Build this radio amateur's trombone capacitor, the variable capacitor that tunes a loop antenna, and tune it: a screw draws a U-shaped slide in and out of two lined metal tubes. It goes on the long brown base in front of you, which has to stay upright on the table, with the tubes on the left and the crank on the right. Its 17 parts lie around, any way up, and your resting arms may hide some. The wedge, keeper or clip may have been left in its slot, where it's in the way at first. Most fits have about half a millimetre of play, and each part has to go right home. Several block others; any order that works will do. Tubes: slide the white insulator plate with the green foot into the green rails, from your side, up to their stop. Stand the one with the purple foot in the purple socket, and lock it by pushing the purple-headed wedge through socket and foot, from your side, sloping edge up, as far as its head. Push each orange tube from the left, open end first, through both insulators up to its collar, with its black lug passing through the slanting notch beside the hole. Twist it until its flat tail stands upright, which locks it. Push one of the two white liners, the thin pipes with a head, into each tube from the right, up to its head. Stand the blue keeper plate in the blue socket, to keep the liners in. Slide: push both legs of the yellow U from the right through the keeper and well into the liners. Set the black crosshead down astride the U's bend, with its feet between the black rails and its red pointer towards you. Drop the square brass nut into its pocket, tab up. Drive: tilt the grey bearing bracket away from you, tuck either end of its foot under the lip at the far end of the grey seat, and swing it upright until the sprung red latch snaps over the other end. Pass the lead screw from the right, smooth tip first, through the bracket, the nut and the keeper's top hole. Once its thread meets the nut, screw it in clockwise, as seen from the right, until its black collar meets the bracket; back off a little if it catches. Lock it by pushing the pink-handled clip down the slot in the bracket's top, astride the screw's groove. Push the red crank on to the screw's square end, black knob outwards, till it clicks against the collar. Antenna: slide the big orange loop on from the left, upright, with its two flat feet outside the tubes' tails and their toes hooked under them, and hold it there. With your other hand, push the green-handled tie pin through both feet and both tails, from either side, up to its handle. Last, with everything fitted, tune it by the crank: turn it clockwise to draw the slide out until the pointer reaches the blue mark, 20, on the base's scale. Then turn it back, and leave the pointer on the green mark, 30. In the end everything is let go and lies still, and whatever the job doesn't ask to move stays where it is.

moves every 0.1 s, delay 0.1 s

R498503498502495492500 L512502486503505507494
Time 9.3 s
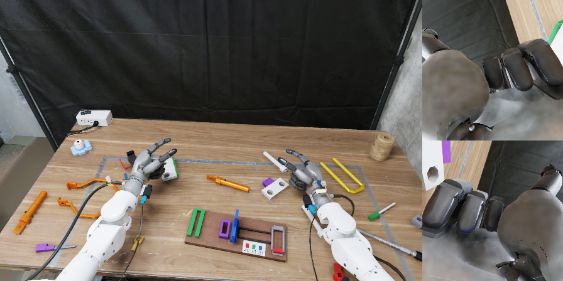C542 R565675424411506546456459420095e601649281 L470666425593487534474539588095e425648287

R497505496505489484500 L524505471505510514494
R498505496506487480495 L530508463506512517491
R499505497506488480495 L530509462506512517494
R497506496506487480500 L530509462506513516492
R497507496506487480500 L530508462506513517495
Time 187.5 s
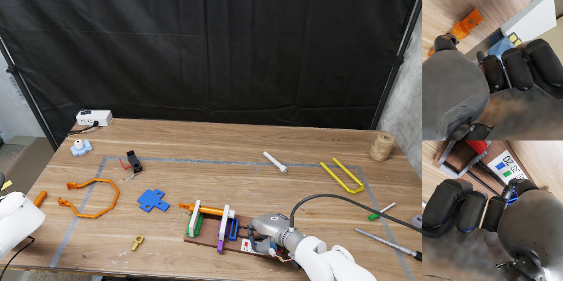C542 R533697358491599509505509401000e628629268 L350691377502599517400500509043e396623271

L498500498
L498500498
L498500499
L498500499
R501506499 L499512503500501501500
R501510498 L500522507
R500510497 L501520504500501500500
R499509496499499501500 L500515504
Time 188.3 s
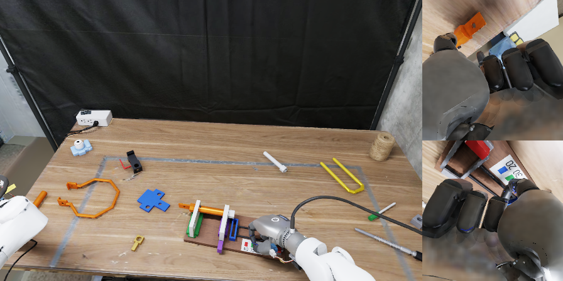C542 R534700358492599509505509401000e628629268 L351698378502599517401500511043e397626272

R499508498 L497513504
R500508498 L499516503
R499504499 L499509502
R498504497 L498506502
R498503498 L498506502
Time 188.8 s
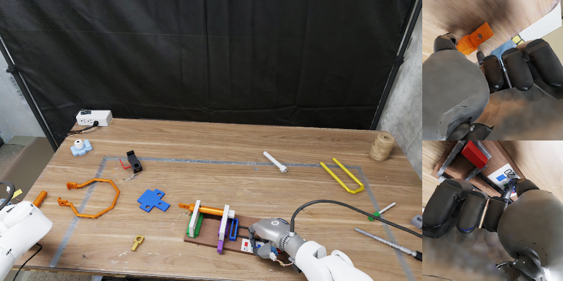C542 R534703358492599509505509401000e627629268 L351703380502598518401500511043e399629274

R499504498 L499508501
R498502498 L499505500
R499503497 L498502500500500500486
R499504495 L497500500500500500486
R500506494498499500500 L497500500499500500478
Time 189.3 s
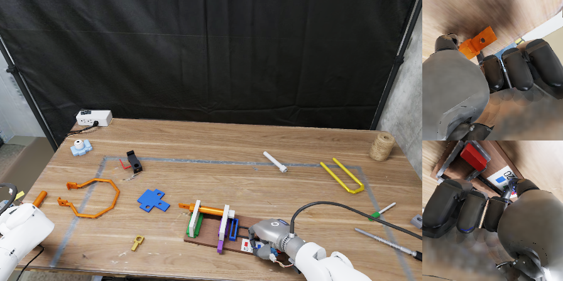C542 R534703358491599509505510401000e627629267 L351706380502598518401500511032e400630275

R500507493 L497499499499500501486
R500507493 L497498500500500501477
R500506493 L497499499500500501478
R500506493 L497499499500500501478
R500506493 L497498499
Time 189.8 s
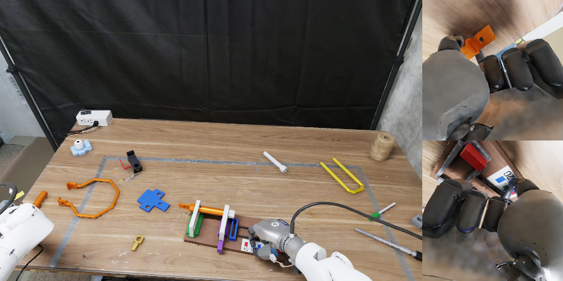C542 R534703358491599509505510401000e627629267 L351706380502598517401500512025e400629274

R500506493 L497498499
R500506493 L498499499
R500506493 L498499499
R500506493 L498498499
R500506493 L498499499
R500506493 L497499499
R500506493 L497498499
R500506493 L497498500
R500506493 L497499499
R501508492497500499500 L498484499
R502510492497500499500 L498470500
R502509492497500499500 L507466501503505503490
R502509492497500500500 L516472501505509504490
R501509492497500500500 L531489496505514505490
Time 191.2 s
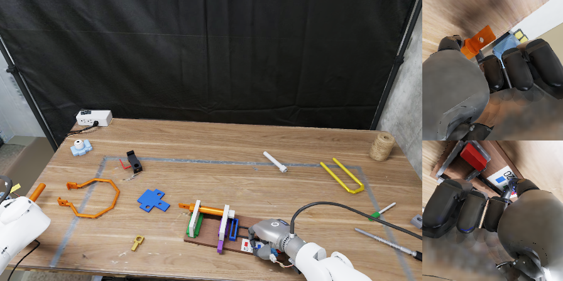C542 R534703358491599509505510401000e627629267 L355695381502598521402498517025e398626269

R502509492497500499500 L538496495506517506490
R502509492497500499500 L545502494507520507490
R501509492497500499500 L546505492508521507490
R501509492497500499500 L547506492507521507490
R502509492497500499500 L546506491507520507490
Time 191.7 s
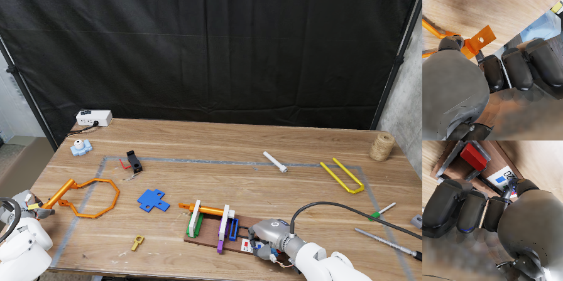C542 R534704358491599509506510401000e627629267 L377692382500593536414481548025e397624254

R502509492497500500500 L546505493508520507490
R502509492497500500500 L546506493507520506490
R502509492497500499500 L546506494507521507490
R502509492497500499500 L544504496508521508490
R501509492497500499500 L545504497508521507490
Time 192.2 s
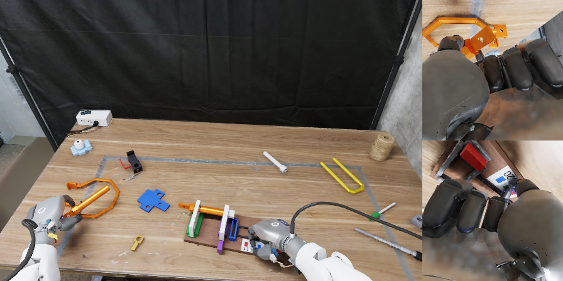C542 R534703358491599509506510401000e627629267 L401691380506586551440462571025e397622247

R501509492497500499500 L544504497507520507490
R502509492497500499500 L544503498508520508490
R502509492497500500500 L545501501509521508490
R501509492497500500500 L545501502509521507490
R502509492497500499500 L544499503509521507490
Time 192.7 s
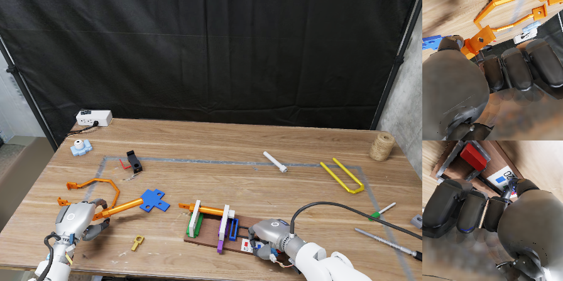C542 R534703358491599509505510401000e627629267 L422692378515579559470447579025e397622250

R502509492497500499500 L544498504509520507490
R501509492497500499500 L544498505509520508490e506515517
R501509492497500499500 L541498505509519507490e508517516
R502509492497500500500 L537497506509517505490
R502509492497500500500 L533504505507512504490
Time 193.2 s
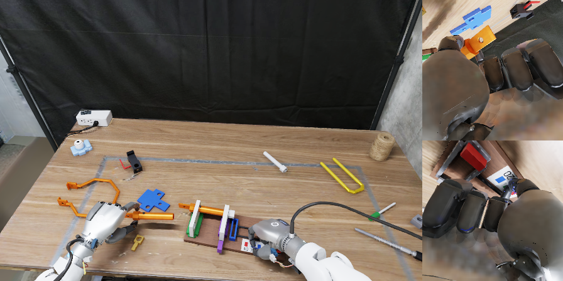C542 R534704358491599509505510401000e627629267 L447692377530572563508432573025e399628258

R502509492497500499500 L532510504505508503490
R502509492497500499500 L519508503502504501490
R501509492497500499500 L506502503e506508501
R501509492497500499500 L498498504e503504498
R502509492497500499500 L497499502
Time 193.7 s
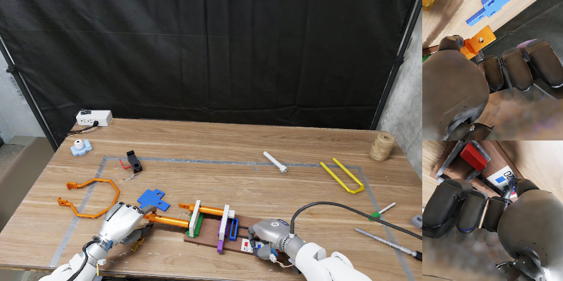C542 R534704358492599509506510401000e627629267 L456695378534570563515430570025e402632262

R502509492497500500500 L498501500
R501509492497500500500 L498501500
R502509492497500499500
R502509492497500499500
R501509492497500499500
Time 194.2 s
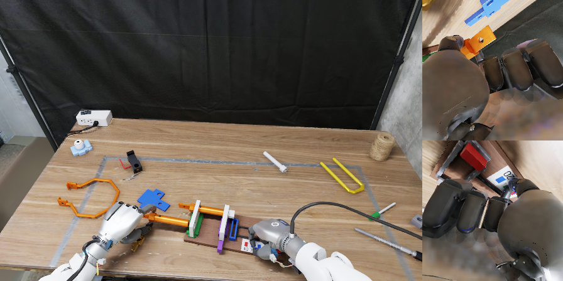C542 R534703358491599509505510401000e627629267 L456695378534570563515430570025e402633261

R501509492497500500500
R502509492497500500500
R502509492497500499500
R502509492497500499500
R501509492497500499500
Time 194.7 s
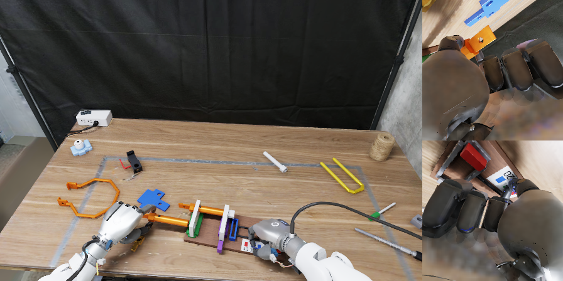C542 R534703358491599509505510401000e627629267 L455695378533570563515430570025e402633261

R502509492497500499500 L503501499
R502509492497500499500 L506501498
R502509492497500500500 L506501498
R502509492497500500500 L504501499
R502509492497500499500 Le504504497
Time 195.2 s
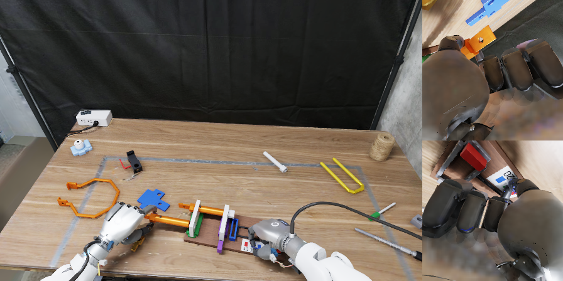C542 R534703358491599509505510401000e627629267 L456695378533570563515430570025e403633261

R502509492497500499500 Le503504497
R501509492497500499500
R502509492497500499500
R502509492497500499500
R502509492497500500500
R502509492497500500500
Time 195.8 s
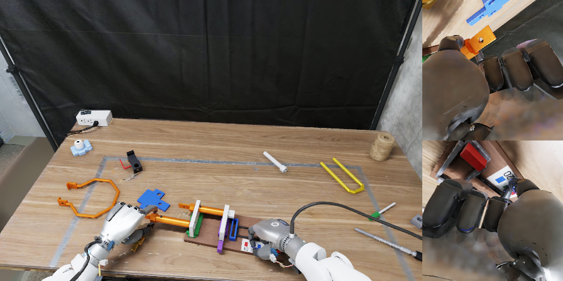C542 R534703358491599509505510401000e627629267 L457695378533570563515430569025e403634260

R502509492497500499500
R502509492497500499500
R502509492497500499500 L501500499
R502509492497500499500 L502500499
R501509492497500499500 L504500499e506506495
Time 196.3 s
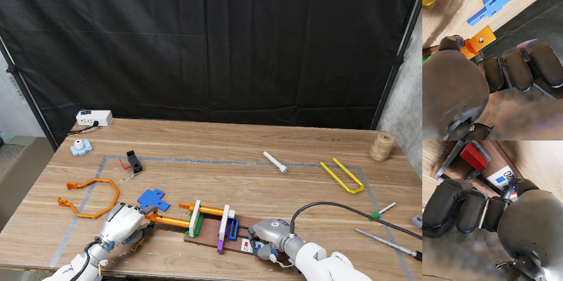C542 R534703358491599509505510401000e627629267 L457696377533570563515430570025e404634260

R501509492497500499500 L505499499e507507494
R502509492497500500500 L504498499
R502509492497500500500 L505498499
R502509492497500499500 L505499500
R502509492497500499500 L504499499
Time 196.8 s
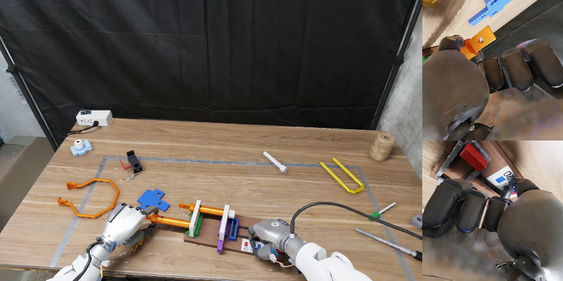C542 R534703358491599509505510401000e627629267 L458696377532570563515430570025e405636258

R501509492497500499500 L504499499
R502509492497500499500 L504499499
R502509492497500499500 L504499499
R501509492497500500500 L504499499
R502509492497500500500 L504499499
R502509492497500499500 L504499499
R502509492497500499500 L500500500
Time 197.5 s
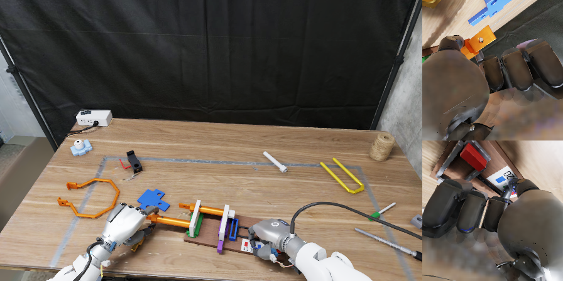C542 R534704358491599509505510401000e627629267 L458696377532570563515430570025e405636258

R501509492497500499500
R501509492497500499500
R502509492497500499500
R502509492497500500500
R501509492497500500500
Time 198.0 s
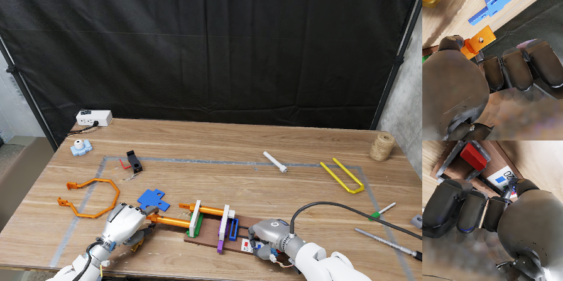C542 R534704358491599509505510401000e627629267 L458696377533570563515430570025e405636259

R502509492497500499500 L497500500
R502509492497500499500 L494500501
R501509492497500499500 L494500501
R501509492497500500500 L494500502
R502509492497500500500 L496499502e502502496
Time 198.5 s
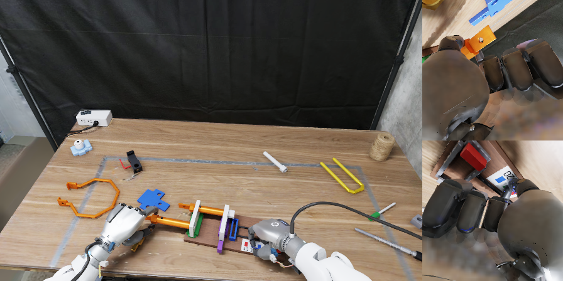C542 R534704358491599509506510401000e627629267 L457696377534570563515430570025e405636259

R502509492497500499500 L496499502e502502496
R502509492497500499500 L496500502
R501509492497500499500 L496501501
R501509492497500499500 L497501501
R502509492497500500500 L496501501
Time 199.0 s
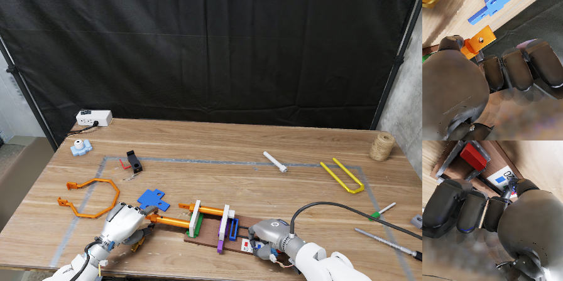C542 R534704358492599509506510401000e627629267 L457695377534570563515430569025e406636258

R502509492497500500500 L496501501
R502509492497500499500 L497500501
R502509492497500499500 L498500501
R501509492497500499500 L498500501
R502509492497500499500 L498500501
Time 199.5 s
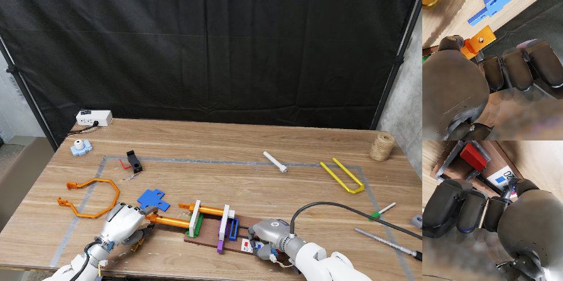C542 R534704358491599509506510401000e627629267 L457696377534570563515430570025e406636258

R502509492497500499500 L498500501
R501509492497500500500 L498500501
R502509492497500500500 L498500501
R502509492497500499500
R502509492497500499500
R501509492497500499500
R502509492497500499500 L499499500
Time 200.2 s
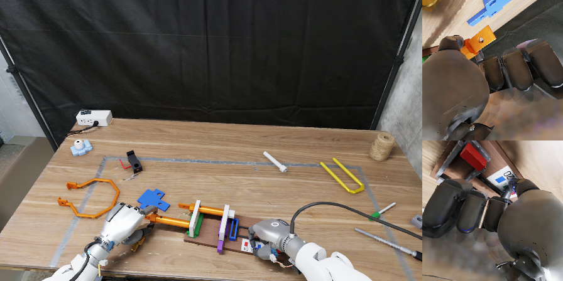C542 R534704358491599509506510401000e627629267 L457696378533570563515430570025e406636258

R502509492497500499500
R502509492497500500500 L501499500501500501490
R502509492497500500500 L502498500
R502509492497500499500 L504499499
R502509492497500499500 L505500498e506505494
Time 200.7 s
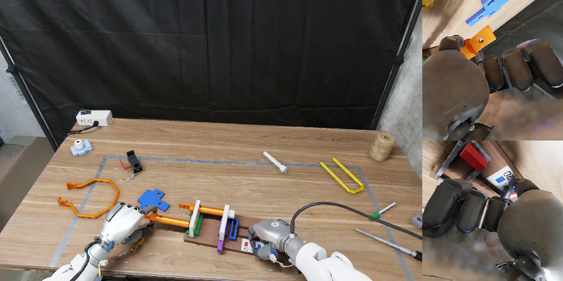C542 R534704358491599509505510401000e627629267 L457695378533570564516429569025e406637258

R501509492497500499500 L506500498e507506493
R502509492497500499500 L506499499
R502509492497500499500 L504498499
R502509492497500500500 L504499499
R502509492497500500500 L504499499
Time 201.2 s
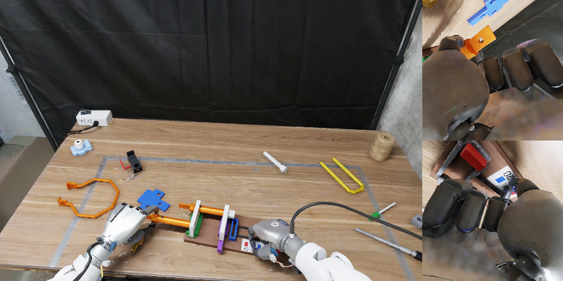C542 R534704358491599509506510401000e627629267 L458696378532570564515429569025e407638256

R502509492497500499500 L503499499
R502509492497500499500 L503499499
R501509492497500499500 L504499499
R501509492497500499500 L504499499
R502509492497500499500 L503499499
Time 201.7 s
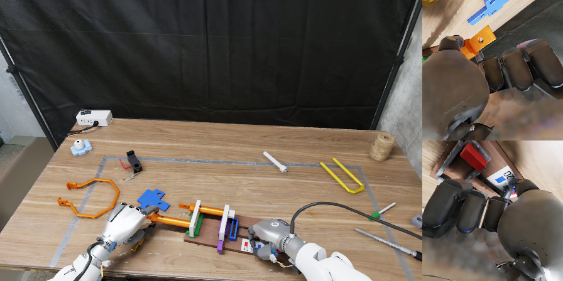C542 R534704358491599509506510401000e627629267 L458696378532570564515429569025e407638256

R502509492497500500500 L503499499
R502509492497500500500 L504499499
R502509492497500499500 L504499499
R502509492497500499500 L503499499
R501509492497500499500 L503499499
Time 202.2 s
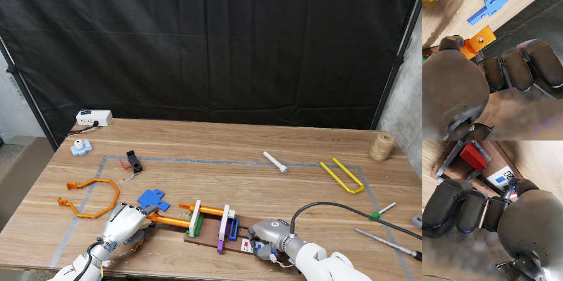C542 R534704358491599509506510401000e627629267 L458696378532570564515429569025e407638256

R502509492497500499500 L504499499
R502509492497500499500 L504499499
R502509492497500500500 L503499499
R502509492497500500500 L503499499
R502509492497500499500 L504499499
R502509492497500499500 L504499499
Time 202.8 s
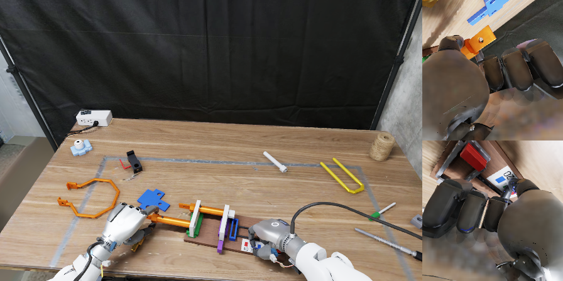C542 R534704358491599509506510401000e627629267 L458696378532570564515429569025e407638256

R501509492497500499500 L503499499
R502509492497500499500 L503499499
R502509492497500499500 L504499499
R502509492497500499500 L504499499
R502509492497500499500 L503499499
R502509492497500500500 L503499499
R502509492497500500500 L501499499
R502509492497500499500 L498499500
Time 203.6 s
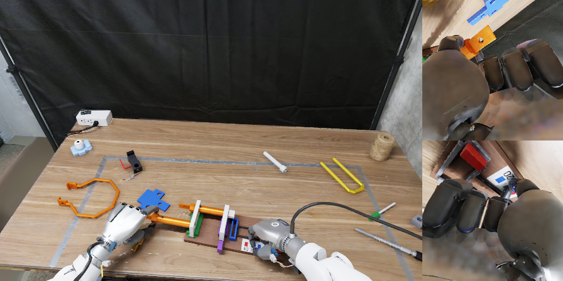C542 R534704358491599509506510401000e627629267 L458696378532570564515429569025e407638256

R502509492497500499500 L497499500
R502509492497500499500 L498499500
R502509492497500499500
R502509492497500499500
R502509492497500499500
R502509492496500499500
R501509492496500499500
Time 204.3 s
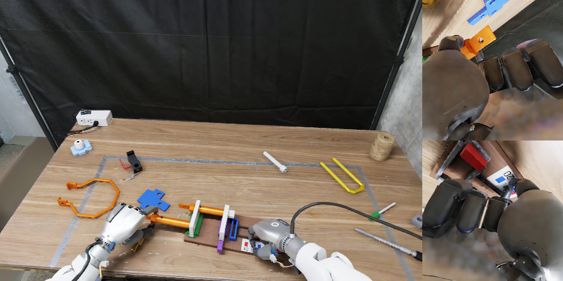C542 R534704358491599509506510401000e627629267 L457695377533570564516429569025e407638257

R501509492497500500500
R502509492
R502509492
R502509492497500499500
R502509492497500499500
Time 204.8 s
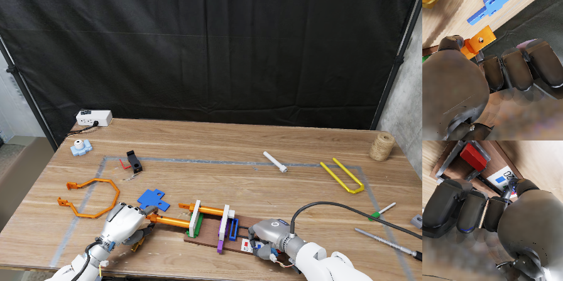C542 R534704358491599509506510401000e627629267 L457695377533570564516429569025e407638257

R502509492497500499500
R502509492497500499500
R502509492497500499500 L501499500
R502509492497500499500
R502509492497500499500 L503500500
R502509492497500499500 L504501499e506505497
R502509492497500499500 L505501499e507506496
R502509492497500499500 L505500498
R502509492497500499500 L505500498
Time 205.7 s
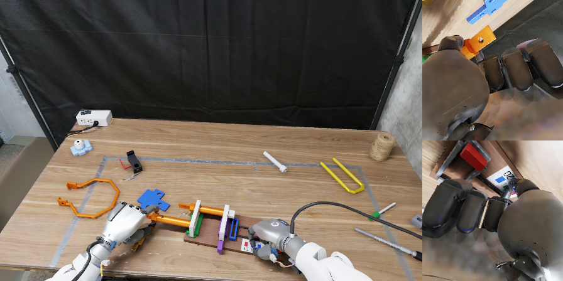C542 R534704358491599509506510401000e627629267 L458695378532570564516429569025e408639256

R502509492497500499500 L504500498
R502509492497500499500 L504501498
R502509492497500500500 L504501498
R502509492497500500500 L504501498
R502509492497500499500 L504501498
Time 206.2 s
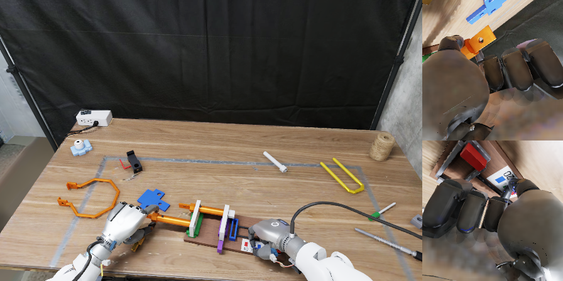C542 R534704358491599509506510401000e627629267 L458695378532570564516429569025e408639256

R502509492497500499500 L504501498
R502509492497500499500 L500500500
R502509492497500499500
R501509492497500499500
R501509492497500499500
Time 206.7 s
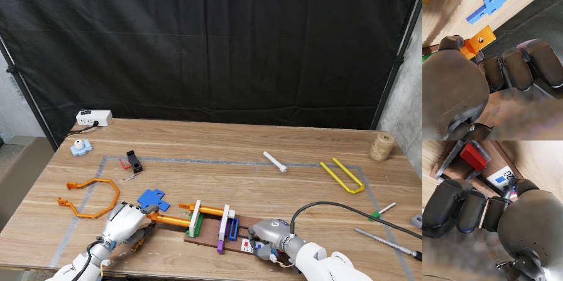C542 R534704358491599509506510401000e628629267 L458695378532570564516429569025e408639256

R502509492497500500500
R502509492497500500500 L498500500
R502509492497500499500 L495500501
R502509492497500499500 L495500501
R501509492497500499500 L496500501
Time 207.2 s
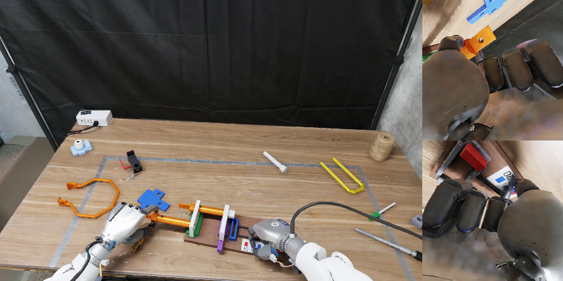C542 R534704358491599509506510401000e628629267 L457695378533570564516429569025e408639256

R502509492497500499500 L497500501
R502509492497500499500 L498500501
R502509492497500500500 L498500501
R502509492497500500500 L498500501
R502509492497500499500 L498500501
R502509492497500499500 L498500501
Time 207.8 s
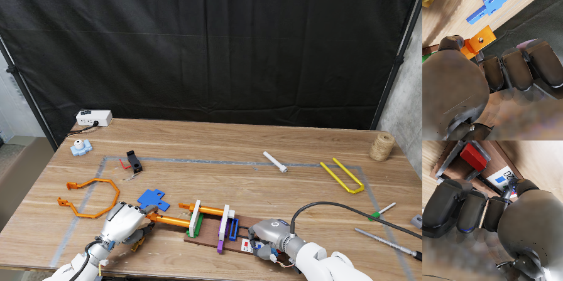C542 R534704358491599509506510401000e628629267 L457695378533570564516429569025e408639256

R501509492497500499500 L498500501
R502509492497500499500
R502509492497500499500
R502509492497500499500
R502509492497500499500 L500501499
R502509492497500500500 L501501498
R502509492497500500500 L501501498
R502509492497500499500 L502502497
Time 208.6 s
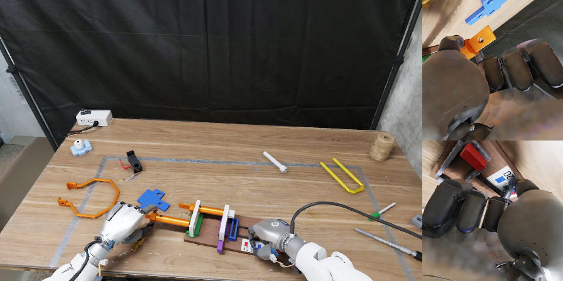C542 R534704358491599509506510401000e628629267 L457695378533570564516429569025e408639256

R502509492497500499500 L502501498
R501509492497500499500 L502501498e504503496
R502509492497500499500 L502501498e504503496
R502509492497500499500
R502509492497500499500
